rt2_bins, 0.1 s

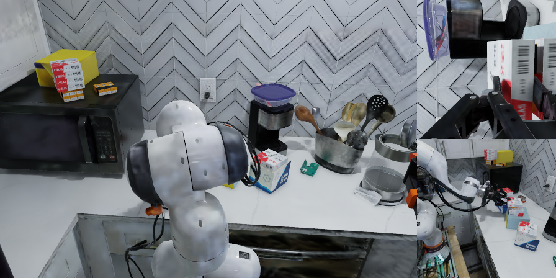R 538 -68 194, 70 -66 -25, -22 14 -97, 37. Camera -502 21 835, 86 -5 -51, -5 -100 1

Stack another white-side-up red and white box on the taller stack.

0 127 128 130 128 128 127 255
